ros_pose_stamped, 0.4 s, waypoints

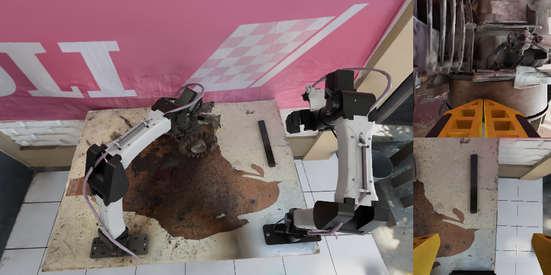R 270 -351 320, 46 -1 -89, 2 -100 1, 94. L 379 45 191, 43 -10 -90, 9 -98 15, 0. Camera -162 -6 917, 56 -2 -83, -7 -100 -2
right_pose: {position: {x: 0.2696, y: -0.3506, z: 0.3197}, orientation: {x: 0.972, y: 0.011, z: 0.235, w: 0.005}}
right_gripper: {position: 0.0940}
left_pose: {position: {x: 0.3788, y: 0.0453, z: 0.1906}, orientation: {x: 0.972, y: 0.061, z: 0.218, w: 0.063}}
left_gripper: {position: 0.0000}

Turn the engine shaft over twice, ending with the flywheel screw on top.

right_pose: {position: {x: 0.2697, y: -0.3506, z: 0.3199}, orientation: {x: 0.972, y: 0.011, z: 0.235, w: 0.005}}
left_pose: {position: {x: 0.3635, y: 0.0044, z: 0.1565}, orientation: {x: 0.973, y: 0.063, z: 0.209, w: 0.079}}
